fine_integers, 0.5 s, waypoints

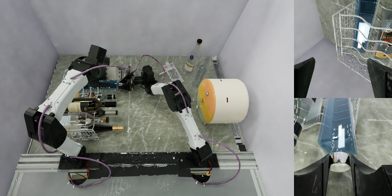R 449 128 48, -3 100 -4, 100 3 4, 31. L 384 234 242, 62 3 -79, -79 0 -62, 86. Camera -189 1 931, 52 -4 -85, -1 -100 4
44907,12802,4824,-11940,-12808,-11953,3091,38449,23449,24184,-18412,18173,-6051,8618

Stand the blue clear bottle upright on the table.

44368,5876,5123,-11942,-12618,-11613,0,41306,19344,17191,-20253,19740,-4234,8650
